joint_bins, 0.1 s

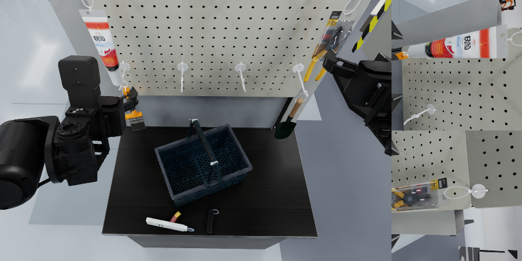R joints -27 -60 -1 -126 -104 47 -57, 536 -321 603, 96 -3 -27, -3 -100 0, 92. L joints -72 61 -68 -132 110 20 72, 525 165 516, 91 -3 -42, -3 -100 0, 70. Camera 155 -6 950, 52 -1 -86, -2 -100 0

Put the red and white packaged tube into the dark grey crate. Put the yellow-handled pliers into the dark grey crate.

128 128 128 128 128 128 128 217 124 130 131 131 128 131 124 185
